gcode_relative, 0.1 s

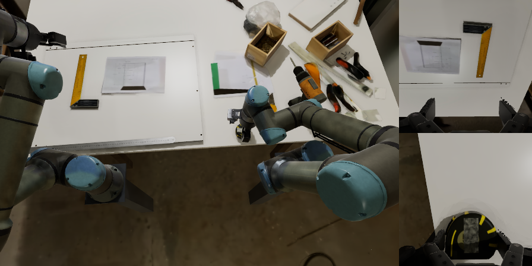R 186 -200 28, 0 0 -100, 99 -17 0, 73. L 372 460 428, 48 -1 -88, 2 100 0, 88. Camera -225 23 1115, 36 -2 -93, -7 -100 0

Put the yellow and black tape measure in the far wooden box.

T1 G91 G1 X-0.3 Y-0.4 Z-0.2 A0.0 B0.0 C0.0 S32.7
